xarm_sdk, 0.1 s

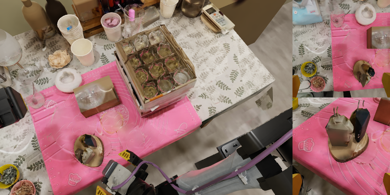R 105 162 53, 75 48 -46, 55 -84 2, 93. L 272 313 292, 43 -1 -90, 0 -100 1, 93. Camera 30 89 685, 35 -16 -92, -42 -91 0
right.set_servo_cartesian([104.7, 161.8, 53.2, 177.7, -62.6, 35.2])
right.set_gripper_position(850)
left.set_servo_cartesian([272.2, 313.2, 291.5, 179.5, -25.4, 0.1])
left.set_gripper_position(850)

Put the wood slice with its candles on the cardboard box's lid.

right.set_servo_cartesian([112.5, 168.8, 47.4, 176.5, -65.2, 35.3])
